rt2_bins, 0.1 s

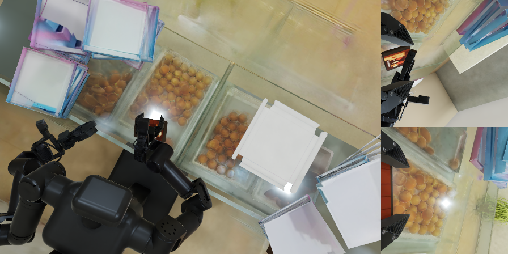R 380 70 9, 66 23 -71, 33 -95 1, 86. L 213 258 134, 82 -55 -15, -19 -51 84, 67. Camera 363 -149 1325, 4 2 -100, 47 -88 0

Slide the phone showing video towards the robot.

0 126 127 128 128 129 129 45 125 124 126 124 130 128 90
